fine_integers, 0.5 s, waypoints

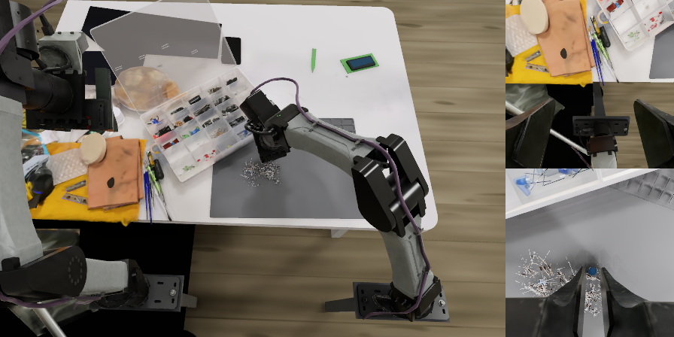R 362 4 23, 34 11 -93, 33 -94 1, 15. L 271 349 314, 46 -1 -89, 1 -100 1, 87. Camera -38 33 814, 42 2 -91, 4 -100 0
36220,393,2279,-29918,-5146,-5625,1519,27138,34901,31403,30396,201,7483,8700

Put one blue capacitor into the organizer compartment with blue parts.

36263,489,2129,-29930,-5137,-5553,416,27131,34891,31418,30392,201,7487,8700
